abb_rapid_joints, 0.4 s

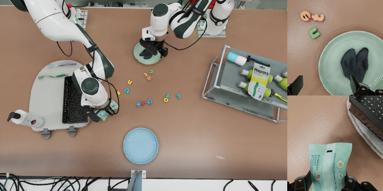R joints 22 44 8 -85 -8 130 76, 637 -184 65, 3 -1 -100, -69 -73 -2, 59. L joints -32 11 -25 -137 8 146 -22, 267 104 85, 1 0 -100, -67 -74 -1, 89. Camera 882 21 1035, -33 0 -95, 0 100 1
T_ROB_R: MoveAbsJ [21.9,43.8,7.7,-84.8,-7.9,129.8,76.0], vmax, fine, tool0;
T_ROB_R: g_MoveTo 58.7;
T_ROB_L: MoveAbsJ [-31.5,11.4,-24.9,-136.9,8.4,145.6,-21.8], vmax, fine, tool0;
T_ROB_L: g_MoveTo 89.0;

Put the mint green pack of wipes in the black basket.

T_ROB_R: MoveAbsJ [17.8,35.0,10.0,-94.6,-7.1,129.6,66.2], vmax, fine, tool0;
T_ROB_R: g_MoveTo 18.9;
T_ROB_L: MoveAbsJ [-26.5,1.0,-25.0,-142.8,-0.6,140.9,-11.1], vmax, fine, tool0;
T_ROB_L: g_MoveTo 88.8;
